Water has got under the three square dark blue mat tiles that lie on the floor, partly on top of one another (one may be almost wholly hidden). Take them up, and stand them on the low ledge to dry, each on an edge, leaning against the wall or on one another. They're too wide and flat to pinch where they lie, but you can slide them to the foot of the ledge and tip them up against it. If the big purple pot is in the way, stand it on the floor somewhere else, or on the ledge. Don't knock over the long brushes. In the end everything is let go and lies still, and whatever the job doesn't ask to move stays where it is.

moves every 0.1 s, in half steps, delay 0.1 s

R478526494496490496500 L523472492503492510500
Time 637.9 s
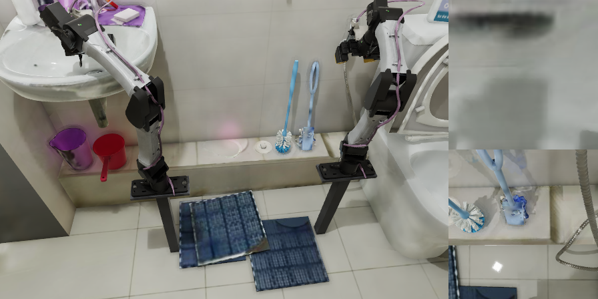C548 R617664509493589545599502511094 L393635485492553584600499510095

R457550487494478494500 L545444485504482522500
R423584479491462489500 L590402470515484539500
R408596475493454485500 L622370454524486552500
R397604479497448484500 L637368438530502560500
R397606483499448482500 L639382434530516562500
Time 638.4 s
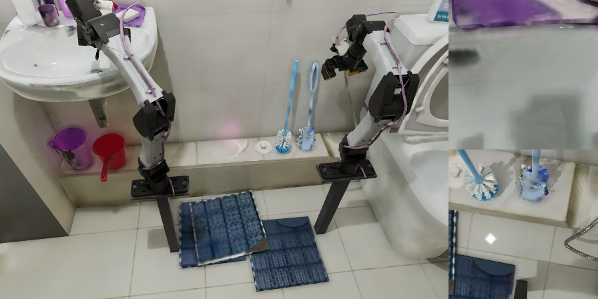C548 R603680503488594533595500532094 L410623482483546587598517511095

R401608487499448482500 L617426440518528557500
R401608489499448484500 L600458453510538555500
R403614483499446484500 L577494465498542552500
R403622477497446484500 L574518471492546552500
R408624465497446486500 L574534471490552551500
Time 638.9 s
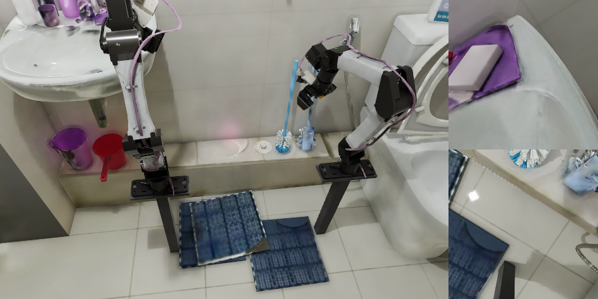C548 R581708494490598518572494569094 L440610470502531595584551482095

R412624462499450488500 L574544471488556549500
R419626452503458492500 L568560475485554547500
R424628446506464496500 L572570479483558547500
R430628441508470499500 L576590479475558544500
R430626437510474501500 L572600479473556542500
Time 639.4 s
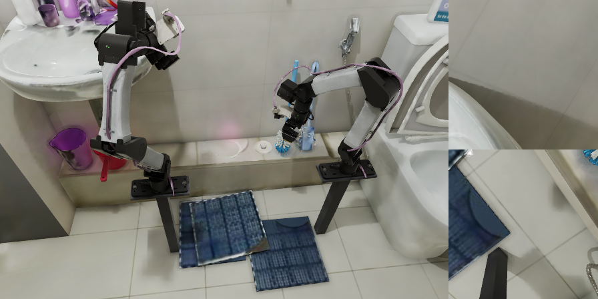C548 R568733481496599510547493588094 L455620466529543585554566448095

R435624433512478503500 L572622477463552537500
R437624427512480505500 L570640479457548537500
R441626426510482507500 L568660475447540534500
R439626424508482507500 L566670473441532534500
R444624418508482507500 L556680468435518534500
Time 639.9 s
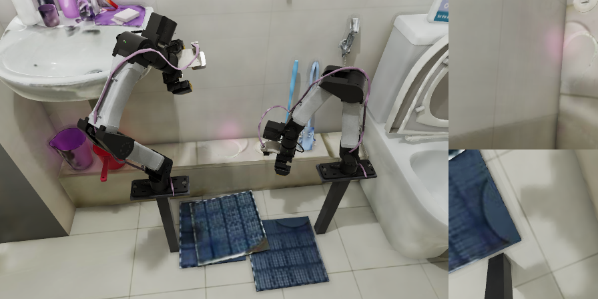C548 R560760462500599511525489596094 L471647461541573555514555418095

R448622410508480507500 L549684461432506531500
R457616403505480508500 L537684455431492533500
R461612397505482510500 L532682450433482533500
R478608386505486510500 L526680446441472534500
R495606377505492508500 L522682443445464534500
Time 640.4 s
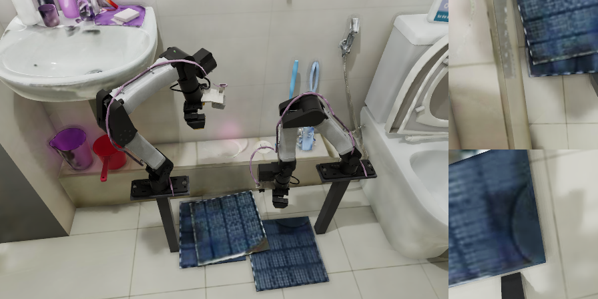C548 R556786441501599513505487599094 L479686454517598512500513401095

R517600371506496506500 L518692439453458539500
R531594370508500505500 L520698439461454541500
R547586371508502503500 L528704440477454538500
R557582374508504501500 L538708445489456535500
R567580378508506499500 L554708450504464522500
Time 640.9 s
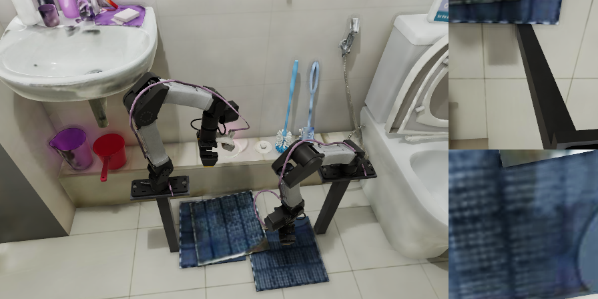C548 R560807411496599515491485598094 L481728441484597484521487403095

R574582385510506495500 L567712457513470513500
R575588399515504491500 L579712457522478498500
R576592415517504489500 L587714458527484488500
R566596451517508489500 L591714456530490478500
R555600482517510489500 L595712459528494472500
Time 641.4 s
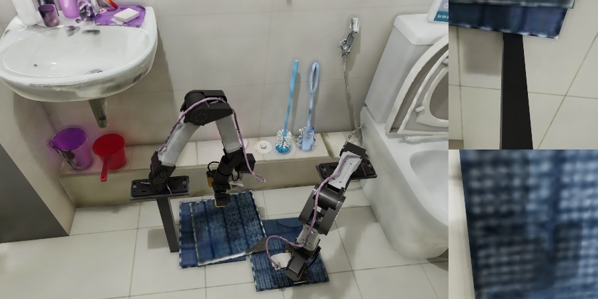C548 R569825380493599513484486598094 L489771429471595487529496405095

R543606515517510489500 L603712461529498464500
R532610528517510491500 L603710461527502460500
R528592532515506491500 L591694464523506462500
R524574530515504493500 L576678469521508465500
R522546528513502493500 L551648482516504475500
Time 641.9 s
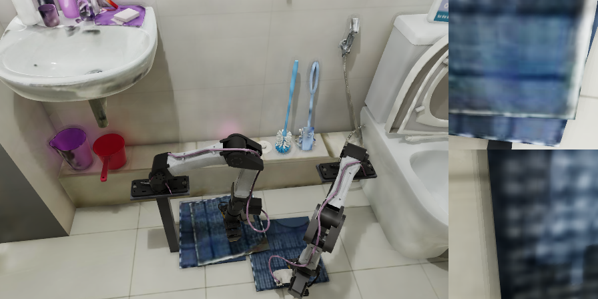C548 R573846376495599516487484598094 L504815418488599502523504403095

R518532523510502495500 L531630488511500485500
R520524527511502493500 L506616494508498495500
R520524529511502493500 L492616495508496501500
R522524532513502493500 L480596497506496504500
R522524534513502493500 L470578498506498506500
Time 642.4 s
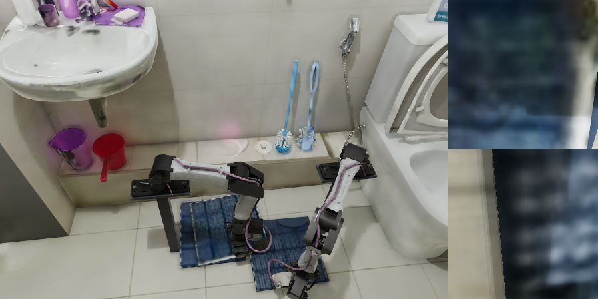C548 R573852376496599516488484598094 L513844414502600505522505403095

R522518532510502495500 L466544502505498510500
R522512532510500495500 L470524504505498510500
R520512531510500495500 L470510506505498510500
R520512531510500495500 L468508506505498510500
R520512531510500495500 L466508506505498510500
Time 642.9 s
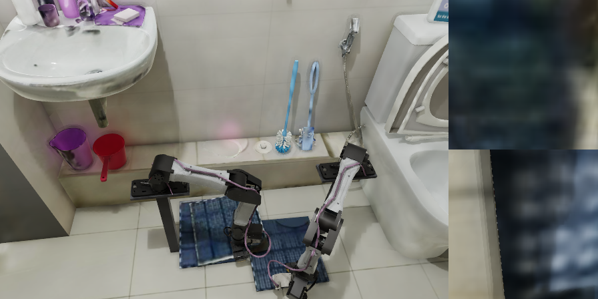C548 R573853376496598517488483598094 L514848414502600505522505403095

R520512531508500495500 L466508506505498510500
R520512531508500495500 L465508508505500510500
R520512531508500497500 L466508506505500510500
R522512532508500497500 L466508506505500510500
R522512532508500495500 L465508508505500510500
R522512532508500495500 L465508508505500510500
R522512532508500495500 L466508506505500510500
R520512531508500497500 L466508506505500510500
R520512531508500497500 L465508508505500510500
R520512531508500497500 L466508506505500510500
R520512531508500495500 L466508506505500510500
R520512531508500497500 L466508506505500510500
R520512531508500497500 L465508508505500510500
R520512531508500497500 L465508508505500510500
R520512531508500495500 L466508506505500510500
R520512531508500495500 L468508506505500510500
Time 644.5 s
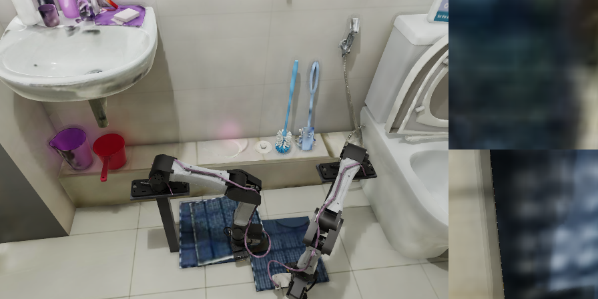C548 R573853376496598517488483598094 L513848414502600506523505403095

R520512531508500497500 L468508506503500510500
R520512531508500497500 L470508506503498508500
R520512531508500497500 L472506506503498508500
R520512531508500497500 L472506504503498508500
R520510531508500497500 L468512504503498508500
R520512531508500497500 L466516504503500508500
R520512531508500495500 L466518504503500508500
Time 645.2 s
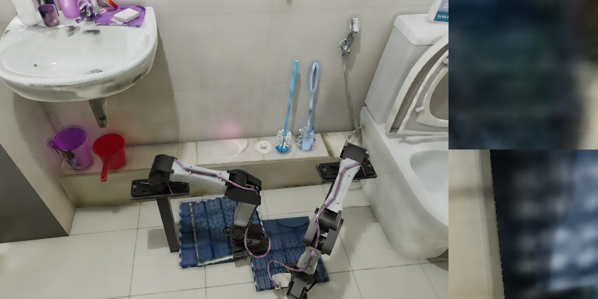C548 R573853376496598517488483598094 L513848414501600506523506403095

R520512531508500495500 L468520504503500508500
R520512531508500497500 L472520502504500506500
R520512531508500497500 L478516502504500504500
R520512531508500497500 L476516502504500506500
R520512531508500495500 L478518504504498504500
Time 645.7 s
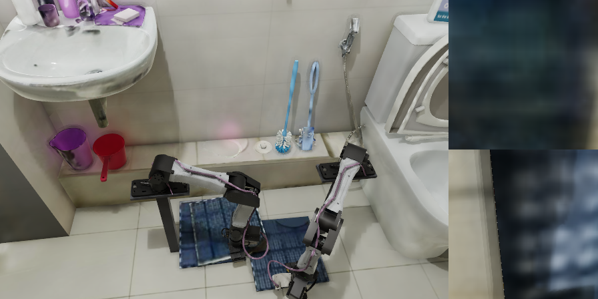C548 R573853376496598517488483598094 L510851413500600507522506403095

R520512531508500495500 L482520505
R520512531508500497500 L480522505504498506500
R520512531508500497500 L480522505504498506500
R520512531508500495500 L480522505504500506500
R520512531508500497500 L500500500500500500500
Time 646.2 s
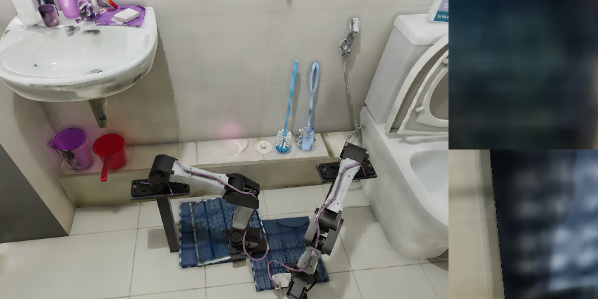C548 R573853376496598517488483598094 L510853414499600507522508403094

R520512531508500497500
R520512531508500497500
R520512531508500497500 L500496498
R520512531508500497500 L498494498
R520512531508500497500 L498494498
